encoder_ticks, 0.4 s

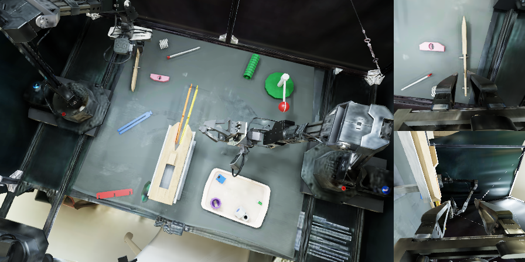R joints -8 20 52 165 86 95, 3 -8 188, -15 96 22, 4 -22 97, 60. L joints 68 7 31 -9 63 152, 260 327 54, -24 -6 -97, -17 99 -2, 23. Camera -204 -40 936, 24 7 -97, 26 -97 0
1960,2272,2637,3922,3022,3132,60,2818,2126,2399,1945,2769,3774,23

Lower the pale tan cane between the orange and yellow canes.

1960,2272,2637,3922,3022,3132,61,2826,2154,2425,1941,2745,3784,23
